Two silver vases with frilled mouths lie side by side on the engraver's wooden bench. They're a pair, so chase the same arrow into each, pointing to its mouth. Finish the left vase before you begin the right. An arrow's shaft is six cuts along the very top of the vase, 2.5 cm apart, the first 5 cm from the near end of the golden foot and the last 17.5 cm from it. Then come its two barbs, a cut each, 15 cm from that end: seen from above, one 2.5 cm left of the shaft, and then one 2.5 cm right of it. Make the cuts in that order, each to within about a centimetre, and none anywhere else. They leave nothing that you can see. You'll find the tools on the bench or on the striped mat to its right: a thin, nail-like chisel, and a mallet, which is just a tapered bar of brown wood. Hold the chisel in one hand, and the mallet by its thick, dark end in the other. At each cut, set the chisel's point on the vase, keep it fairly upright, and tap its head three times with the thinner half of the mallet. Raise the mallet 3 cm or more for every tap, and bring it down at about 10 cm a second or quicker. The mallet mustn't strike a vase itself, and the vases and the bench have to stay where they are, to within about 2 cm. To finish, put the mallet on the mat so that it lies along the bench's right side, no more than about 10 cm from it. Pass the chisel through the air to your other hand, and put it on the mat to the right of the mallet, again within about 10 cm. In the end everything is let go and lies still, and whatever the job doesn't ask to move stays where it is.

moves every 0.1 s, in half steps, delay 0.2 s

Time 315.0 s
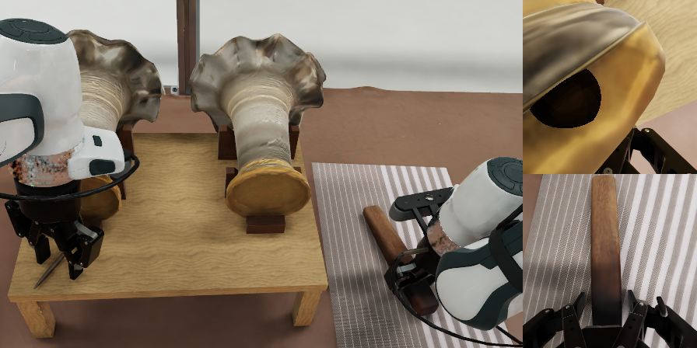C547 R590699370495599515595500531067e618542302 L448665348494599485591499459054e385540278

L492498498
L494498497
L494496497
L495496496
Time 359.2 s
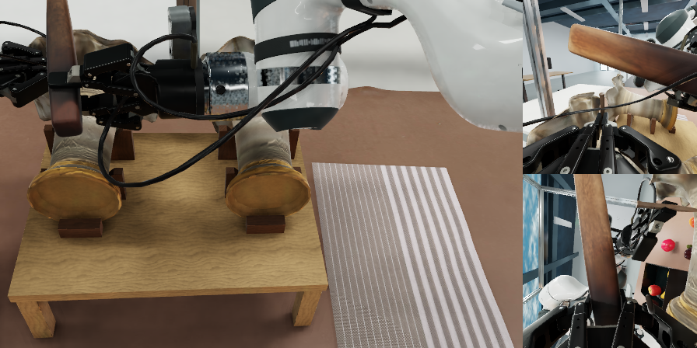C547 R451604373401500483497598518043e596557311 L447621407591509540540499408007e376543284

L496502502
L496502502
L496502500
R502500499454500491490 L498502496
R502500499407500484490 L498502492497498504494
R502500499403500485490 L498502492
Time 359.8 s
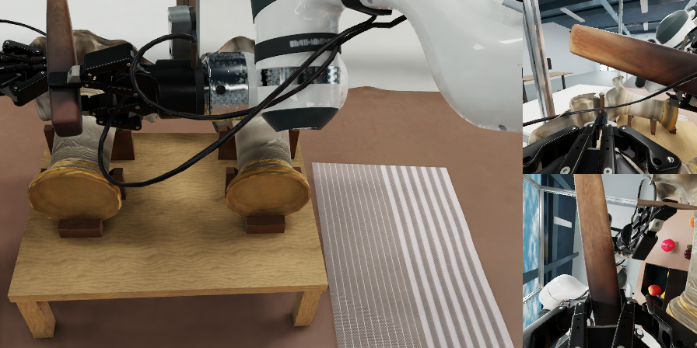C547 R451604373401500483498599513042e596557311 L447620408591509540540500408007e376543284

R502500499420500487490 L498502492
R503504501497500499490 L498502492
R504526498563502507490 L498502492
R504534495595502512490 L498502492
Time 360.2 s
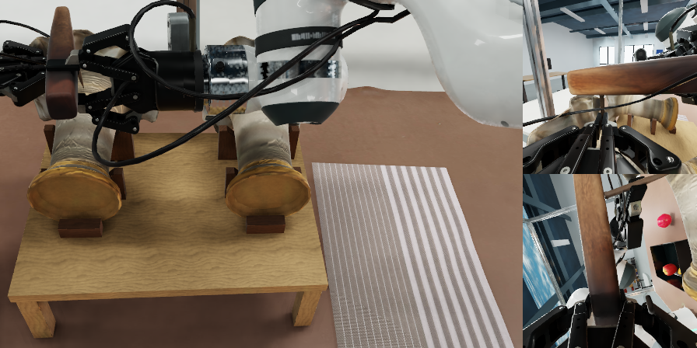C547 R450600373402498483502597476043e597557311 L447621408591509540540500408007e376543284

R504526495603502514490 L498502492
R504518495563502507490 L498502492
R503514494522502499490 L497502490
R503512494458500489490 L497502490
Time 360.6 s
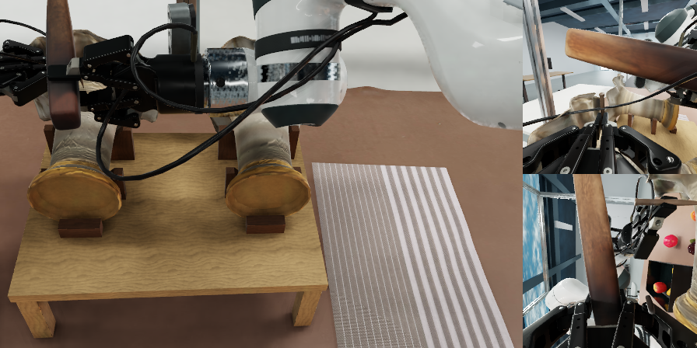C547 R450602374402498483495598519043e597558311 L447620408591510540541500409007e376543284

R503512494409500479490 L498502492
R503512494404500479490 L499504494
R503512494418500483490 L502502495
R502512495498502496490 L504502495
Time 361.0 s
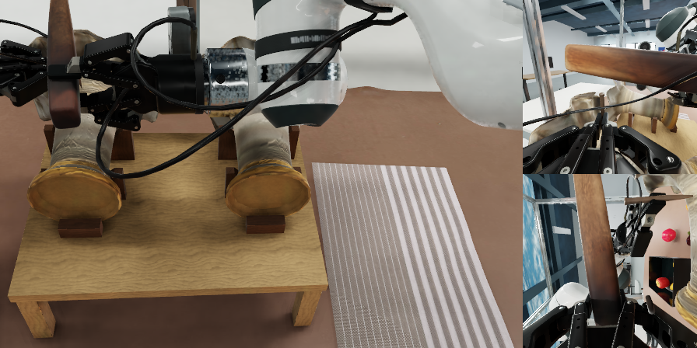C547 R450602374402499482501599488043e597558311 L446621407590511541542500409006e376542283

R503522494565504506490 L504500498
R503528494595504512490 L504500500
R504522495601504514490 L504500500
R503518496560504506490 L504500500
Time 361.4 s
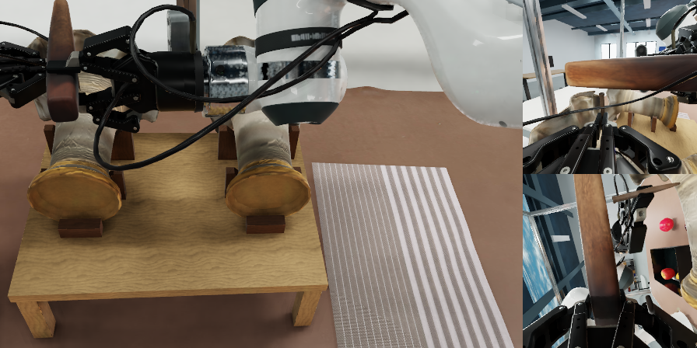C547 R450602373402498482498600499043e597558311 L446621407590512541542500409007e376542283

R503516496520502498490 L504500500
R503516496457502487490 L504500500
R503516496407502480490 L504500500
R503516496404502479490 L504500500
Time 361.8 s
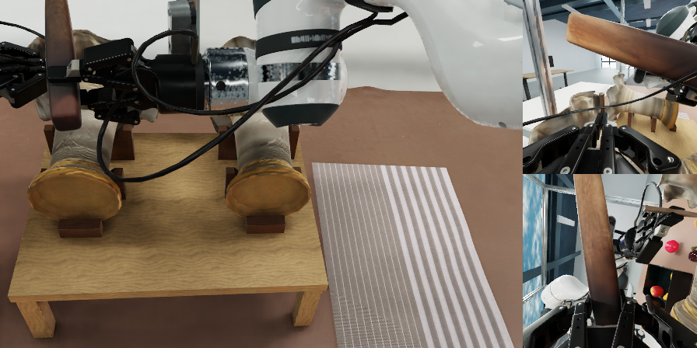C547 R450602373402498482495599515043e597558311 L446621407590512541542500409007e376542283

R503516496420502482490 L504500500
R503516496500502496490 L504500500
R504522495565504506490 L504500500
R503506494585504511490 L504462500
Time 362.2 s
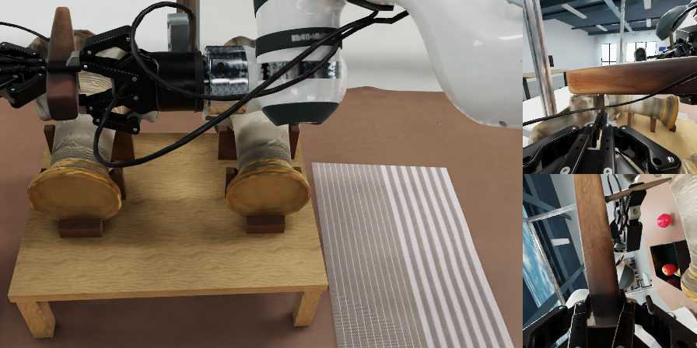C547 R450600374402498482502597477043e597558311 L446621407590512541542499409007e376542283

R503478496583504510490 L503426501
R498470492557504505490 L499418498504502498494
R494468489538504502490 L494420494504502495494
R484484479524504498490 L483446482506504490494
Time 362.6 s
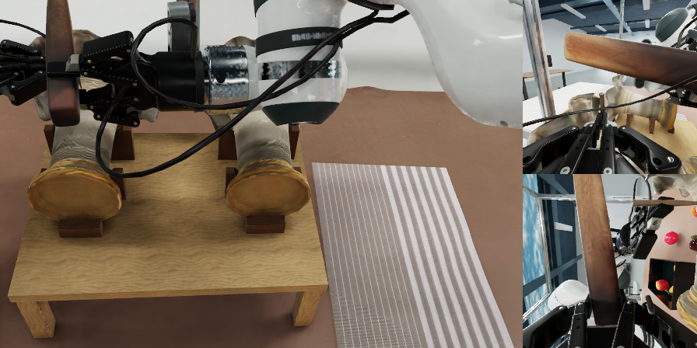C547 R450599373402498482495599514043e597557311 L447617407591511540540498409007e376542282

R477502474516504496490 L474470473508506485494
R469520469511504496490 L465492469510506481494
R465530469510504497490 L459506470512506480494
R475526479508504498490 L469506480513502486494
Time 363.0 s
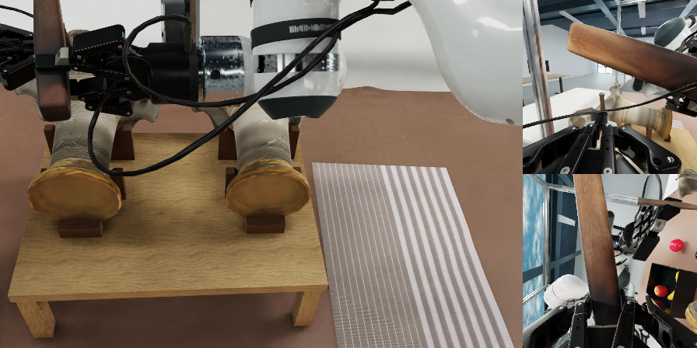C547 R448597370402499481495598520043e596556309 L445612405593505537537497407007e374541281

R480532488506504499490 L476510490512500489494
R484534495505506502490 L484508495510498490494
R486534499505506502490 L487504498510498490494
R484532500505506502490 L487502500510498490494
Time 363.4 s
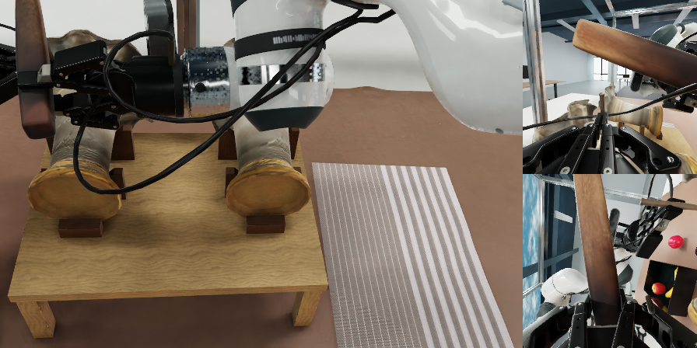C547 R445600366402501480496598522043e594557309 L442616401594499534534497406006e373542283

R484524500504506503490 L486498503511496492494
R485520501501508502490 L485498506511496492494
R486518503498508501490 L486498508511494494494
R487520505496508500490 L488498507511494494494
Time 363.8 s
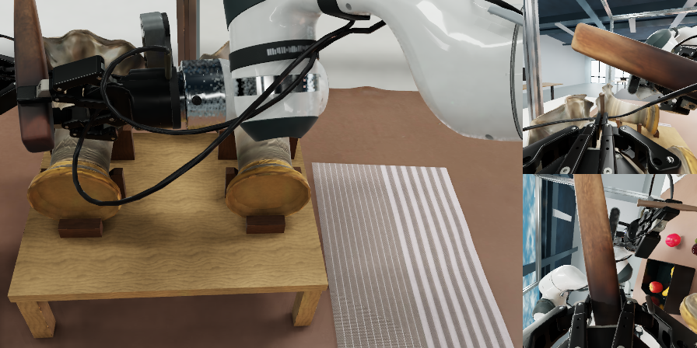C547 R444604365402501480497598522043e594558309 L441619399595496532532497405007e372544286

R487518505494508501490 L489498508511494494494
R489514506494508501490 L490492507511494494494
R490508507495508503490 L490488510511494494494
R490504507496508502490 L490484510509494495494
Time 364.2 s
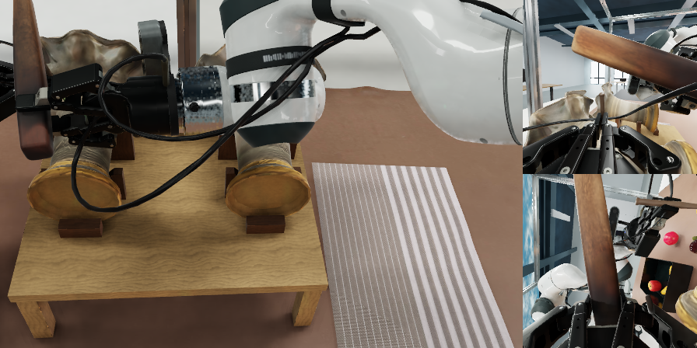C547 R443607364402502480497598520043e593559310 L440622399595495532531497405007e372545287

R490500507496508502490 L490482510509494495494
R490498507497508504490 L490480510509492495494
R490498507497508504490 L492480511509494495494
R492502507499506503490 L492486507507494496494
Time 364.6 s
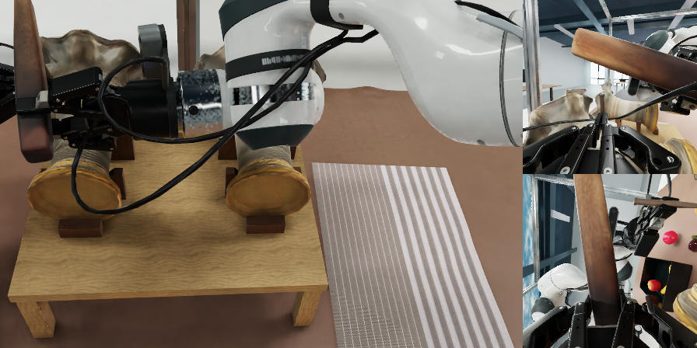C547 R443607364402501480497598519042e593559310 L440622399595494532532498405007e372545288

R495504503 L495490503504496498494
R497504504 L497494499
hold
L501498497
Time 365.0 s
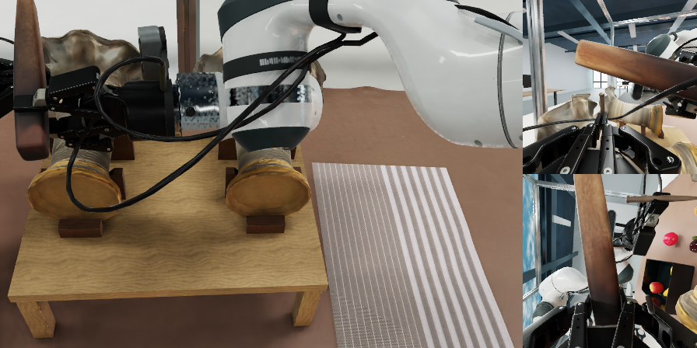C547 R442607365402500483497598518042e592559310 L439620401594492534534500406007e372545288

L501498497
L501496497
L501496497
L501496497
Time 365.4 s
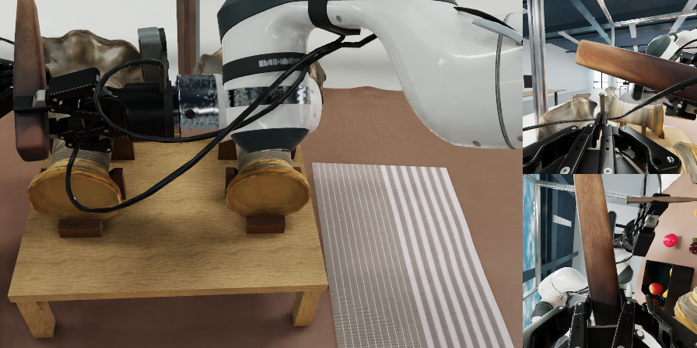C547 R442607365401500483497598519042e592559310 L439620401594492534534500406007e372545288

L501496497
L501496497
L501496497
hold
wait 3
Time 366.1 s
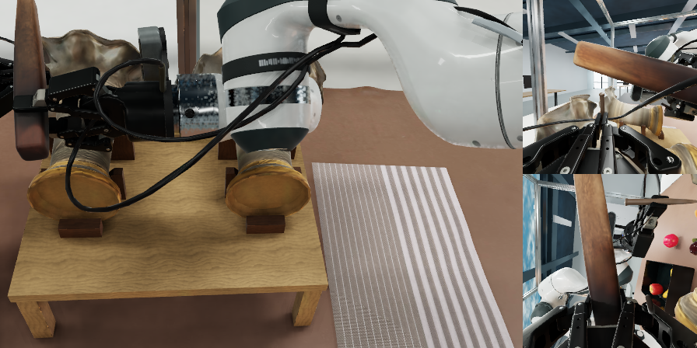C547 R442607365401500483497598519042e592559310 L439620400594492534534500406007e372545287

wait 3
R500500500 L501504502
L502506504
L503510505
L503514505
R499498498 L503516505
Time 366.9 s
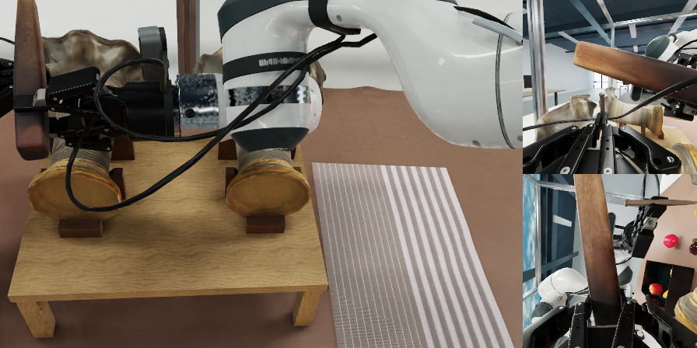C547 R442607365401500483497598519042e592559310 L439620400594492534534500406007e372544287

L504520507
L505520509
R499500498 L505520509
L506522511
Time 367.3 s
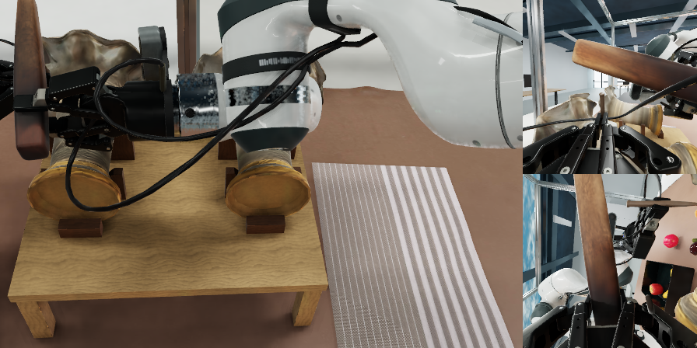C547 R442607365401500483496598519042e592559310 L439621400594492534535499406006e372545287

R497500499 L504522511
L504520511
L504518511
L504516511
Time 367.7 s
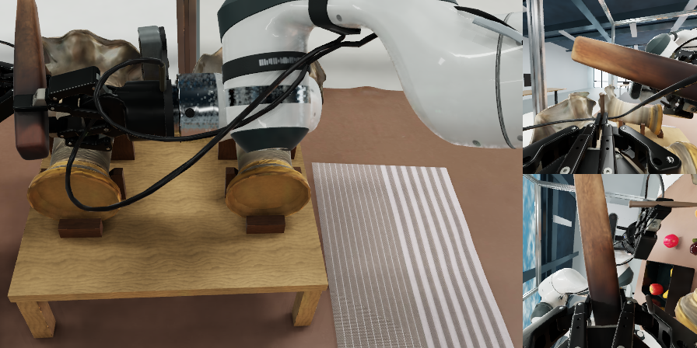C547 R442607365401500483496598519042e592559310 L440621400594492535535499406006e372545287

L504516511
L504514511
L503510510
L502504508
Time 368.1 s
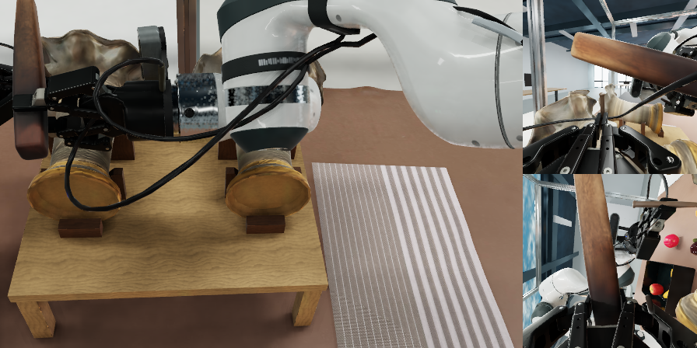C547 R442607365401499483496598519042e592560310 L440623400593493535535499406006e372545288

L503498505
L501496502
hold
hold
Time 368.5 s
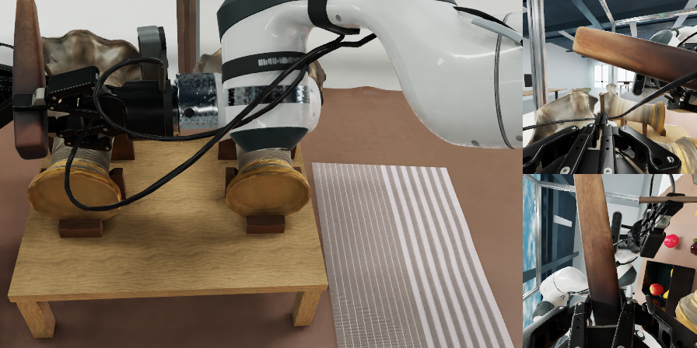C547 R442607365401499483496598519042e592560310 L440623402593492535535500406007e372546290

L500500496
L500500496
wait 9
R502500499454500491490 L500502500
R501500497406500483490 L500504504
R501500497404500482490 L500504504
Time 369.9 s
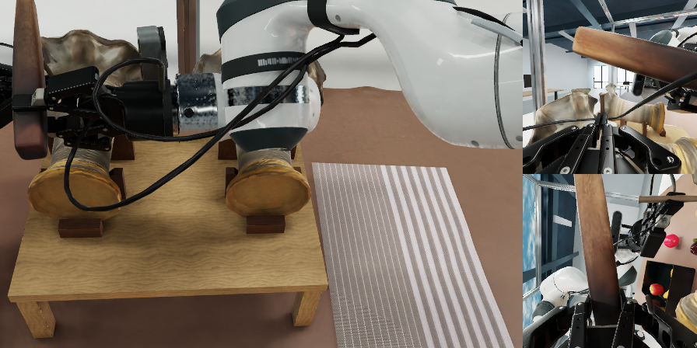C547 R442607365401500483497599514042e592560310 L440623401594492534534500406006e372547290

R501500497420500487490 L500504504
R504502498497500499490 L500504504
R508522498563500507490 L501502506
R510526497591500512490 L501502506
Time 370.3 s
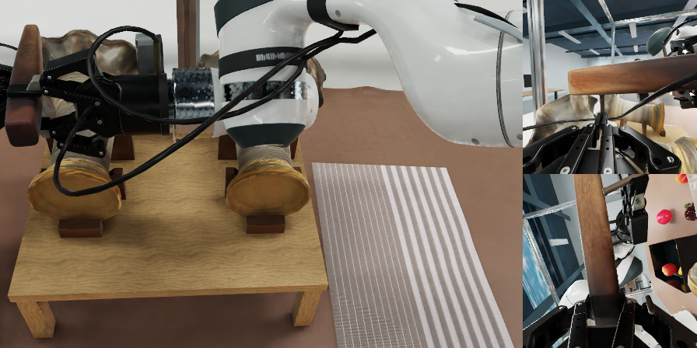C547 R440604365401499483502598478043e592560310 L440624401594492534534500406007e372547290

R511518494594500513490 L501502506
R510510493554498507490 L501502506
R509504491516498500490 L501502506
R509504491454498491490 L500502504
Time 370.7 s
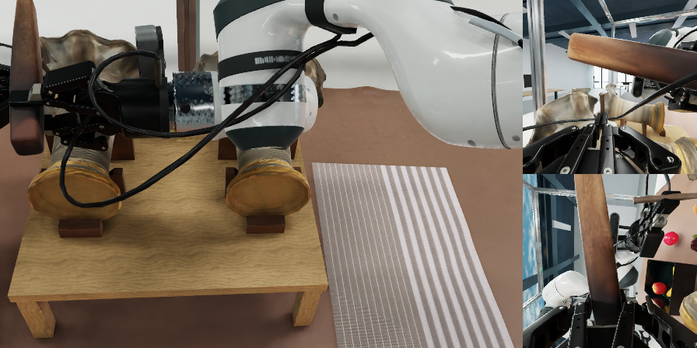C547 R441607366401499484496598519042e592560311 L440624401594492534534500406007e372547290

R509504491405498484490 L502504504
R510504493404498482490 L501504502
R510504493422498486490 L501504502
R510504493502498499490 L500504500
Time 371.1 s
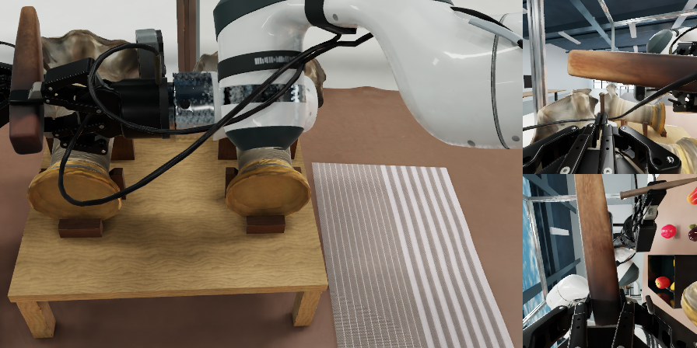C547 R440606366401499484502599484043e592560311 L440623402594491534534500406007e372547290

R512522489563498507490 L502504499
R515526490590500510490 L502504499
R513518491593498511490 L502504499
R512512489553498505490 L502504499
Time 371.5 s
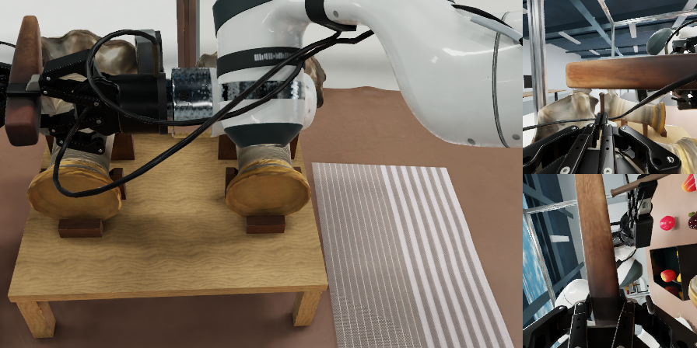C547 R440606366401499484499600501042e592561311 L440623402594491534534500406007e372547290

R511508487516498500490 L502504499
R511506487453498489490 L502504499
R512506489404496482490 L502504499
R512506489404498482490 L502504499
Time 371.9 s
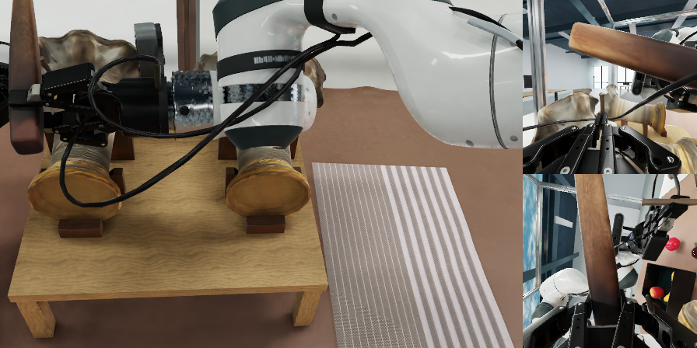C547 R440606367401499484497599516042e592561311 L440623402594491534534500406007e372547290

R512506489421498484490 L502504499
R512506489499498498490 L502504499
R515520490563498507490 L502504499
R517502489584500509490 L502464499
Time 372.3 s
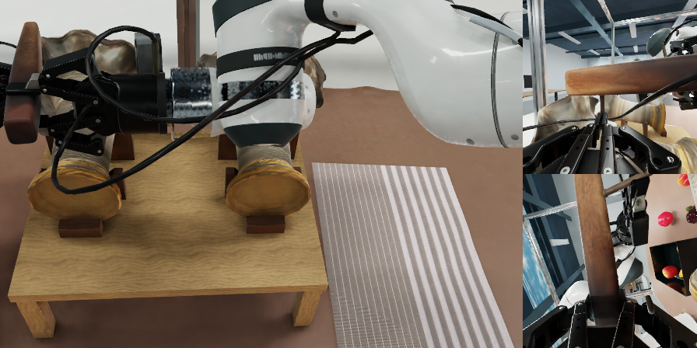C547 R440604366401498484501598479042e592561311 L440623402594491534534500406007e372547290

R515474490580498509490 L499426498
R524462489553498505490 L508418498499500507494
R534458491532498501490 L516418491500502513494
R559470491520498498490 L534434484500502530494
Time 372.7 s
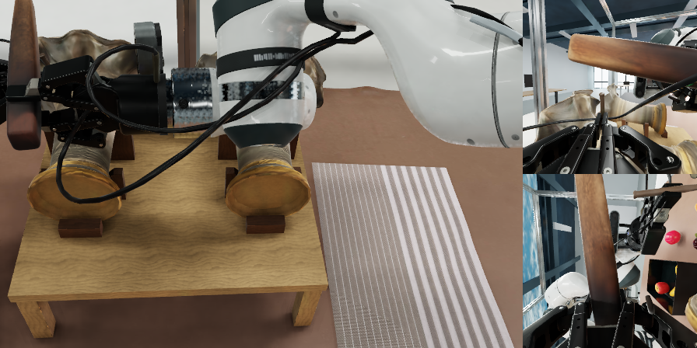C547 R440604367401498484496599516042e592560310 L440621404593492535535499406007e373546289

R581488490512498498490 L549452480501504543494
R600506487507496496490 L557468480501504547494
R605516484505496497490 L557474480502504545494
R592516482504496498490 L542478482501502536494
